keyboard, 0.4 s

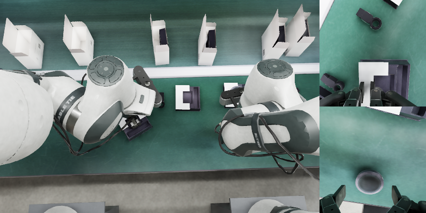R 255 814 133, 6 96 -27, 98 0 21, 82. L -98 793 218, 2 100 3, 52 2 -85, 13. Camera 852, 0 96 29, 100 0 0

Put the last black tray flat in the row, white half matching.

R> x1 L> d2 f3 w45 q41 x13
